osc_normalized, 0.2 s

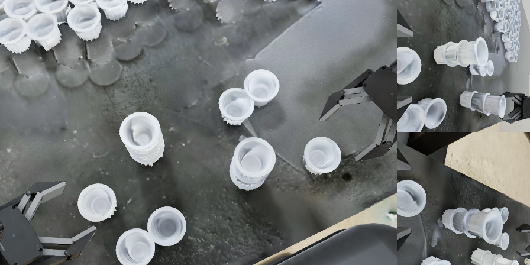R 260 -267 88, -16 75 -64, 98 21 0, 71. L 328 141 87, 18 -85 -50, -98 -22 1, 74. Camera 162 21 753, 28 -13 -95, -42 -91 0

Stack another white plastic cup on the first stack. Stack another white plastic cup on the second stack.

[-0.011, 0.046, -0.043, -0.003, 0.003, -0.001, -0.32, 0.014, -0.049, -0.039, 0.003, -0.004, 0.000, -0.37]
